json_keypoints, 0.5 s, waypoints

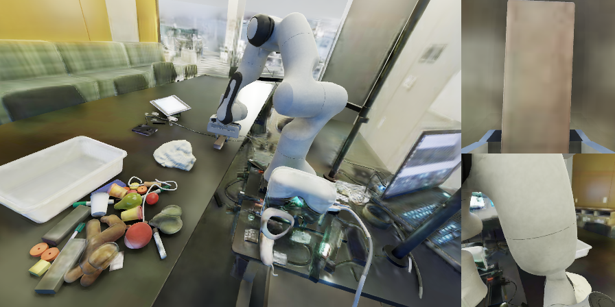R 363 -351 33, 0 2 -100, 100 5 0, 43. Camera 99 640 587, 16 -83 -54, -95 -28 14
{"arm": {"points": [362.8, -352.9, 153.1, 331.3, -352.1, 33.1, 393.9, -349.1, 33.1]}}

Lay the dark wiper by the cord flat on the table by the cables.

{"arm": {"points": [363.8, -351.8, 141.0, 335.7, -352.5, 20.9, 393.4, -349.5, 21.2]}}
